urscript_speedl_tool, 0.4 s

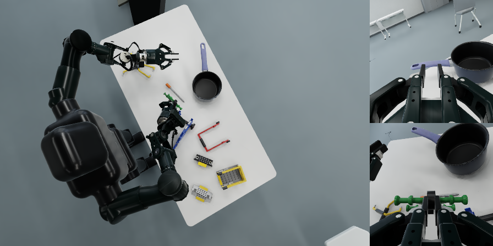R -51 1275 283, 23 68 70, 63 45 -63, 12. L -41 1294 541, 95 28 13, 5 30 -95, 24. Camera 1512, 0 99 14, 100 0 0

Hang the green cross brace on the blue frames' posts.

speedl(in_tool([0.020, 0.113, 0.062, -0.32, -0.04, -0.65]), a=5) # right
rq_move(255) # right
speedl(in_tool([0.000, 0.000, 0.000, 0.00, 0.00, 0.00]), a=5) # left
rq_move(186) # left
